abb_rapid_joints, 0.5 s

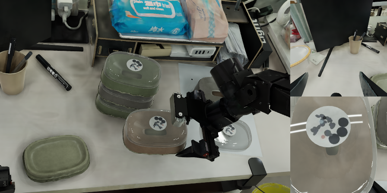R joints 19 95 64 -42 -27 -58, 304 -112 86, 7 50 -86, 99 -14 0, 84. L joints 1 2 1 -5 -6 2, 244 328 142, 98 12 -13, 12 -99 -4, 88. Camera -105 192 772, 59 -27 -76, -17 -96 21
T_ROB_R: MoveAbsJ [19.3,94.6,63.9,-41.6,-26.5,-58.1], vmax, fine, tool0;
T_ROB_R: g_MoveTo 84.0;
T_ROB_L: MoveAbsJ [0.7,1.5,0.9,-4.8,-6.2,2.3], vmax, fine, tool0;
T_ROB_L: g_MoveTo 87.8;

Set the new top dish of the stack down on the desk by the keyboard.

T_ROB_R: MoveAbsJ [19.4,101.6,55.5,-25.9,-26.2,-58.2], vmax, fine, tool0;
T_ROB_R: g_MoveTo 72.9;
